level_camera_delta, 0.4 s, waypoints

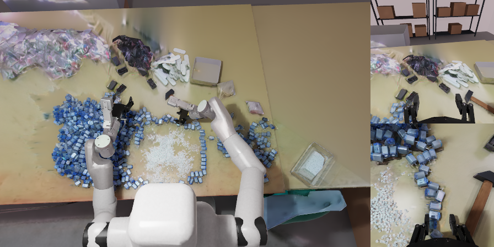R -43 1229 535, -56 80 22, 31 -4 95, 38. L -292 1026 535, 11 26 96, 99 -3 -11, 70. Camera 1291, 0 93 38, 100 0 0

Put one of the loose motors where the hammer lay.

R511489393498440475497
